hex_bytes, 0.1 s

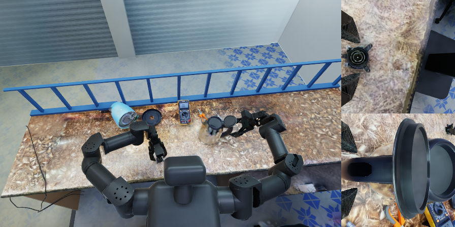R 368 1136 611, -67 74 5, 5 -2 100, 62. L -105 1202 441, 10 96 -28, -94 0 -35, 54. Camera 1226, -2 83 56, 100 3 0

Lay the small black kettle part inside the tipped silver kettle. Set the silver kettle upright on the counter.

7FE80080680080080057C7FA8018028008008006DD
